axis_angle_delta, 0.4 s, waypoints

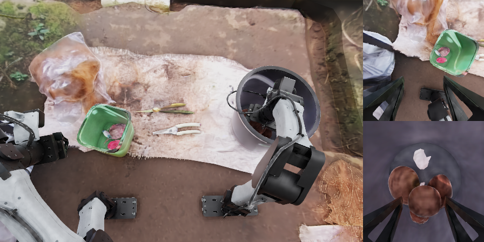R 303 -354 74, 12 -6 -99, -41 -91 1, 81. L 176 324 265, 43 8 -90, 19 -98 0, 77. Camera 22 -28 850, 35 -3 -94, -2 -100 2

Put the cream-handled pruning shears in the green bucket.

right position: -1.8 0.9 13.8; rotation: 0.23 0.97 -0.01 0.7; gripper: 8.2
left position: 3.6 -9.3 -0.4; rotation: 0.10 0.35 -0.93 24.3; gripper: 7.8
